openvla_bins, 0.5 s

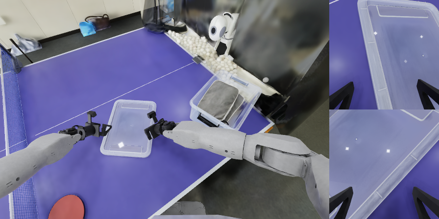R -77 116 886, -50 9 86, 76 -43 49, 90. L -364 101 887, 41 -13 91, 91 11 -39, 90. Base. Head 0 56. Camera 859, 0 -55 -84

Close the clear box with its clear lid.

115 139 147 129 128 129 253 144 143 150 127 130 128 253 128 128 128 128 128
